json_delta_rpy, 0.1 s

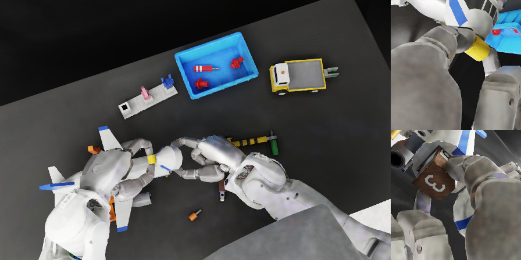R 376 68 88, 12 93 -34, -99 14 3, 27, tips -42 -82 195, -40 -118 196, -19 -80 96, 0 -82 92, 20 -87 81. L 384 116 184, -4 -64 -77, 100 -6 0, 14, tips -39 89 192, -39 113 195, -17 78 100, 1 80 93, 21 83 84. Camera 256 60 998, 19 -7 -98, -35 -94 0

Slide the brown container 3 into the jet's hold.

{"right": {"position": {"x": -0.4, "y": 1.3, "z": -0.6}, "grip": 0.00}, "left": {"grip": 0.09}}
